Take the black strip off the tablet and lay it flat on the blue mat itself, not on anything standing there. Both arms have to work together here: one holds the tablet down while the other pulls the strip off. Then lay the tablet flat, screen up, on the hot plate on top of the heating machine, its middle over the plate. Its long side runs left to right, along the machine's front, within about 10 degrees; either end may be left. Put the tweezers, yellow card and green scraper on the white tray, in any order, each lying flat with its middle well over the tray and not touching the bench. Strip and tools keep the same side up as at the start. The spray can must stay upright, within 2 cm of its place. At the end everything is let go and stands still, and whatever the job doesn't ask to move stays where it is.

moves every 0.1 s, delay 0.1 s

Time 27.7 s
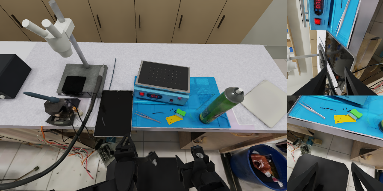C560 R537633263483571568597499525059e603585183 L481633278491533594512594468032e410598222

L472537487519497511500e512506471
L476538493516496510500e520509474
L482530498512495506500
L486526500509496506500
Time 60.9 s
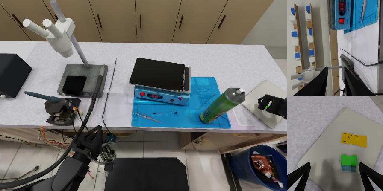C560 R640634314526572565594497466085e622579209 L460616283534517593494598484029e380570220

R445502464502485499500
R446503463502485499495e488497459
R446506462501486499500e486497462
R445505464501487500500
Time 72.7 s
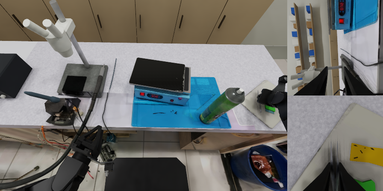C560 R648643330525579556592499460015e619584231 L460616283534517593494598484029e380570220

R501501499500500500518
R501501499500500500513
hold
hold
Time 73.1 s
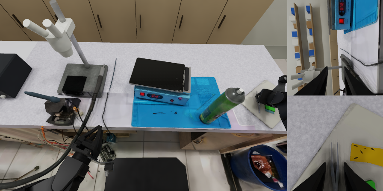C560 R648643331525579556592499460032e619584231 L460616283534517593494598484029e380570220

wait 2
R500488500
R500474500
R497456497
R499445491
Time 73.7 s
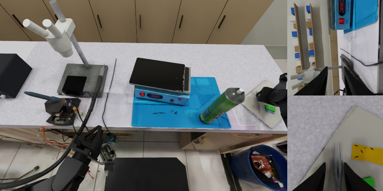C560 R647636330524580554592500460032e620582228 L460616283534517593494598484029e380570220

R496446486
R492451485503499499500
R491464486
R492471489
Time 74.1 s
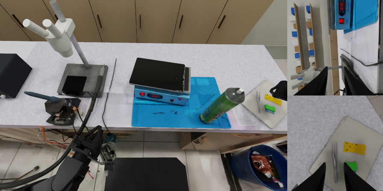C560 R645619324525580555591499459032e624579221 L460616283534517593494598484029e380570220

R496482495
R499492498
R501499498
R501500498
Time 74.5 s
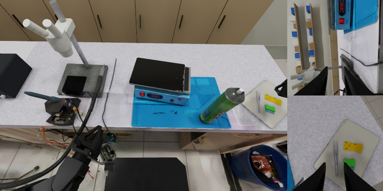C560 R644615323525579556592500460032e624578218 L460616283534517593494598484029e380570220

R501500498
R501500498
R501500498
hold
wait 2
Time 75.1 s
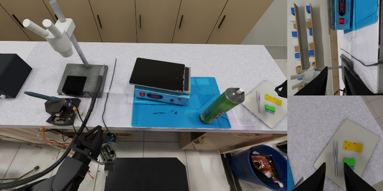C560 R644614323525579556592500460032e625578218 L460616283534517593494598484029e380570220

hold
hold
hold
hold
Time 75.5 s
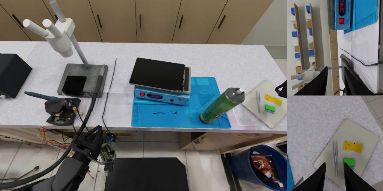C560 R644614323525579556592500460032e625578218 L460616283534517593494598484029e380570220

hold
hold
hold
hold
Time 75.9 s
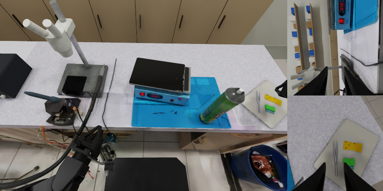C560 R644614322525579556592499460032e625578218 L460616283534517593494598484029e380570220

hold
hold
hold
hold
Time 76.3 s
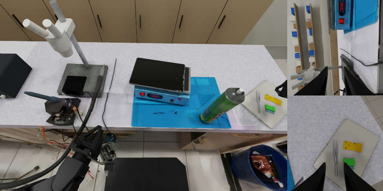C560 R644614322525579556592499460032e625578218 L460616283534517593494598484029e380570220

done
